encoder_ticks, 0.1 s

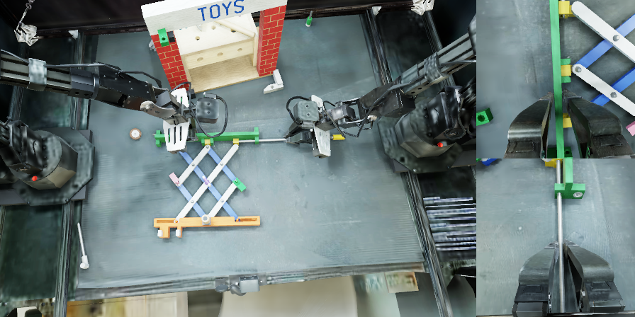R joints -6 2 66 -5 -25 2, 25 -132 16, 3 72 -69, 100 -3 1, 5. L joints 9 4 39 -8 28 18, 47 108 34, -2 -34 -94, -100 6 0, 9. Camera -290 14 818, 32 -2 -95, -8 -100 -1
1981,2073,2795,1994,1763,2069,5,2152,2090,2490,1961,2366,2251,9

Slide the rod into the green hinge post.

1982,2080,2782,1993,1777,2069,0,2152,2090,2490,1961,2366,2252,0
